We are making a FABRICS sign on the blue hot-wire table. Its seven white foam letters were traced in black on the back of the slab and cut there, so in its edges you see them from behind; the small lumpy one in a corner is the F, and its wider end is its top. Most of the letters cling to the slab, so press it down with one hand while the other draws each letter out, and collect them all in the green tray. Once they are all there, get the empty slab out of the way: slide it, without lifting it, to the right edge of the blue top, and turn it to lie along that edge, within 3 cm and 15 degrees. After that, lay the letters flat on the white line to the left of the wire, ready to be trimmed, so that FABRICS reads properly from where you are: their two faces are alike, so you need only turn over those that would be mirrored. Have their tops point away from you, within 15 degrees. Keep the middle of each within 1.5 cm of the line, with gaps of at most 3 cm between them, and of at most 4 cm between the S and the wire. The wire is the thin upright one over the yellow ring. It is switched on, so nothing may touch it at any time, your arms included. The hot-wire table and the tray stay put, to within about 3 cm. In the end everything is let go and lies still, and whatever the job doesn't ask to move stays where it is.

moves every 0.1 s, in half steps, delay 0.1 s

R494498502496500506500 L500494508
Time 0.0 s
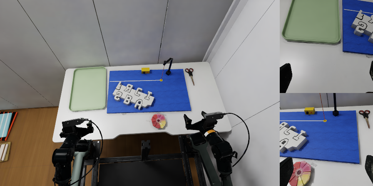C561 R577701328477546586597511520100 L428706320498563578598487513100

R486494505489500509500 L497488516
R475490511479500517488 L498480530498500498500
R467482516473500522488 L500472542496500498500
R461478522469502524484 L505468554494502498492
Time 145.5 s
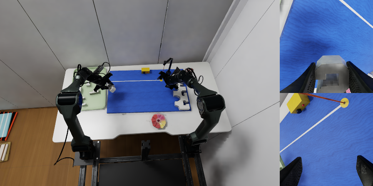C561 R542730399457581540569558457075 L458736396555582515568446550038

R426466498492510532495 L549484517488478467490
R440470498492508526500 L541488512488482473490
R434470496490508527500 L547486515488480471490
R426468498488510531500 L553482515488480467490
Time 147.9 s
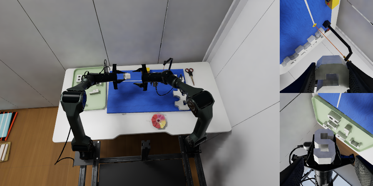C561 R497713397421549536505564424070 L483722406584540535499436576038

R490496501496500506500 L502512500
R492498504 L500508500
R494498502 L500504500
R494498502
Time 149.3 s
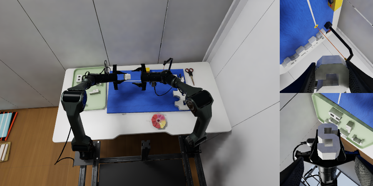C561 R496712397419547536503563422070 L483723406584541535498437578038

R471518512502498506500
R469516512
R473510510
R477508509
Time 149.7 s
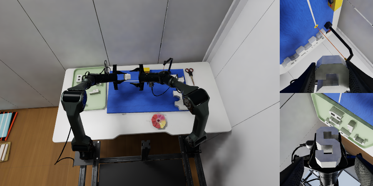C561 R491715399418545535501562422070 L483723406584541535498437578038

R481508509
R489506509
R491506510
R491506512504502498500
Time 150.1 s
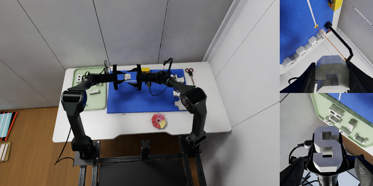C561 R488716400417545534502562422070 L483723406584541535498437578038

R489508511
R491508510504502498491
R498506508504502498491
R500502508504502498488
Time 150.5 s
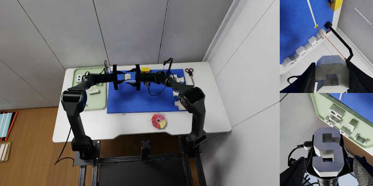C561 R487717400417544534502563422062 L483723406584541535498437578038

R502502506504502498492
R502502506502502498495
R502502506
R502502504
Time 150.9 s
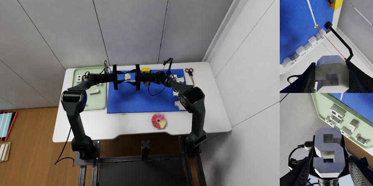C561 R487717401417544535501563423054 L483723406584541535498437578038

hold
R502500502502500498481
R500500500502500500481
R500500500500500500473
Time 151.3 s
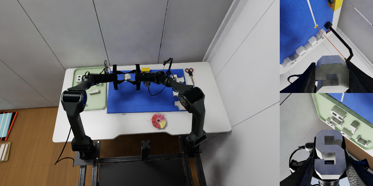C561 R487717401418544535501564423038 L483723406584541535498437578038

R500500500500500500479
R500500500500500500480
R500500500500500500480
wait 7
L500500500500500500523
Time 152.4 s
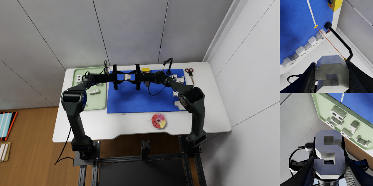C561 R487717401418544535501564423038 L483723406584541535498437578038

L500500500500500500523
L484494493500500500517
L469488486
R508496496 L449484479502500504500
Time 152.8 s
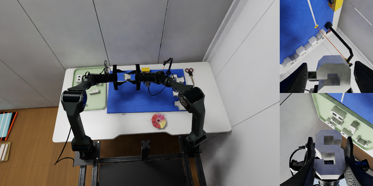C561 R487717401418544535501564423038 L483724405584541535498438579059

R516492493 L433478476504500508500
R529494490506498492490 L429500476507498522500
R539494488513498485490 L429524476508498537500
R542502498519498477490 L427542478507496545500
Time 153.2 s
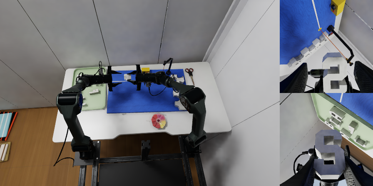C561 R489717400418546535504565424038 L473724401580548536502437578059

R542512506524500471490 L421550479509496549500
R532512508520502475490 L435538486508496539500
R531518510520502475490 L433536484508496537500
R531520510520502473490 L427536480508496539500
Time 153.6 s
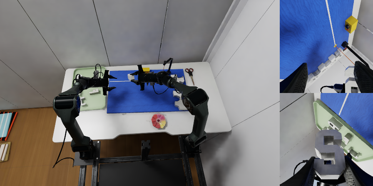C561 R494719401425552541513572432038 L464731397568563538515438577059

R530516508517500477490 L435530482508496535500
R530518506520500475490 L429530482508496539500
R532520506522500473490 L423530479508498541500
R528516506517500477490 L431524482508498537500
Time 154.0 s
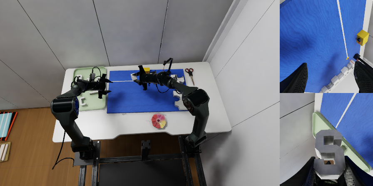C561 R498722402432557546523576439038 L454737393554574539526441576059

R531518510520500475490 L425524480508500537500
R535520510522498471490 L419524477510500541500
R530516508520498475490 L429518482508500535500
R532518508520498473490 L425518482510502539500
